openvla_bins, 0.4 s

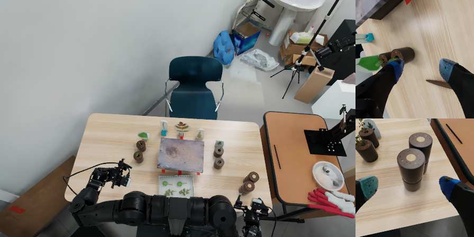R 378 410 1127, 20 -54 82, 97 21 -10, 89. L -270 297 1184, 50 14 86, -37 93 7, 53. Camera 1309, 2 -52 -85

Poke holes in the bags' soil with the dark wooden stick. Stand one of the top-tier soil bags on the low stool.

128 128 128 128 128 128 242 105 131 140 139 107 181 145
